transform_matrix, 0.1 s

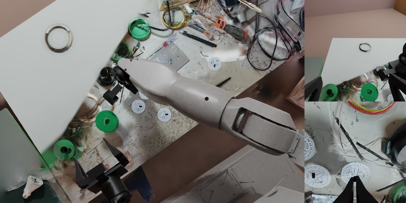R 594 46 27, -1 1 -100, 97 26 -1, 4. L 449 248 316, 94 1 -35, 2 -100 3, 90. Camera 375 115 1485, 8 -6 -99, -55 -84 1
right matrix: -0.258 0.966 -0.010 0.594 0.966 0.258 0.006 0.046 0.008 -0.008 -1.000 0.027; gripper: 0.004
left matrix: 0.346 0.018 0.938 0.449 0.033 -0.999 0.008 0.248 0.938 0.028 -0.347 0.316; gripper: 0.090

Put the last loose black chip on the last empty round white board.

right matrix: -0.255 0.967 0.001 0.597 0.967 0.255 -0.003 0.045 -0.003 0.000 -1.000 0.022; gripper: 0.001
left matrix: 0.346 0.019 0.938 0.449 0.033 -0.999 0.008 0.248 0.938 0.028 -0.347 0.317; gripper: 0.089
